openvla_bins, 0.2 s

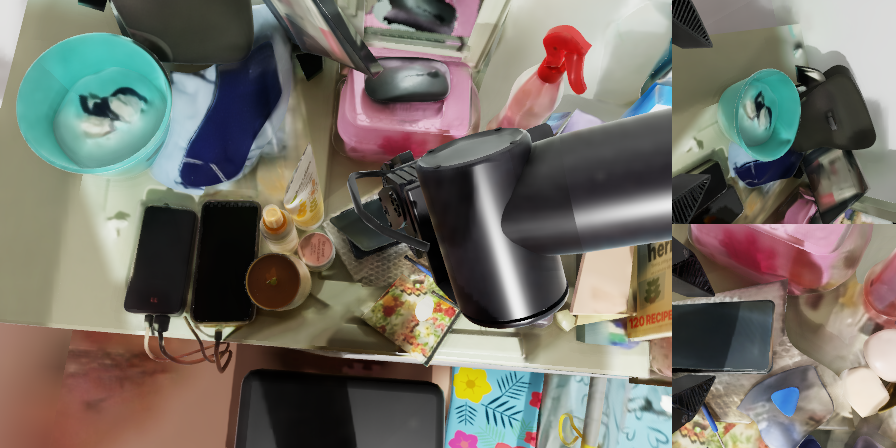R 88 -15 702, -3 9 100, 36 93 -7, 70. L -408 -2 519, 37 -57 74, 89 44 -10, 103. Camera 731, 0 -24 -97

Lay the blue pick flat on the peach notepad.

129 127 124 128 128 128 178 128 128 128 128 128 128 255
